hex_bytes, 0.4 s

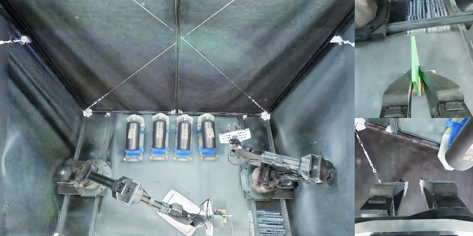R 301 1031 474, 9 57 82, -96 27 -8, 20. L 244 1178 38, 86 50 7, 2 12 -99, 3. Camera 1260, 1 89 45, 100 -1 0

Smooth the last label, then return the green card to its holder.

800800800800800800AC07E37FB807800800800FFF
